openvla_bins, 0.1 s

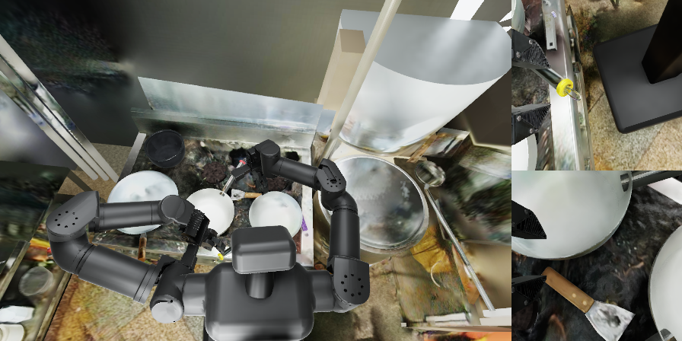R 23 86 1244, 7 67 74, -51 -61 61, 45. L -157 312 1045, 20 57 80, -94 -11 31, 45. Camera 1232, 3 -52 -85

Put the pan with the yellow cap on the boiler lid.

130 127 129 128 132 131 108 128 128 128 128 128 128 109
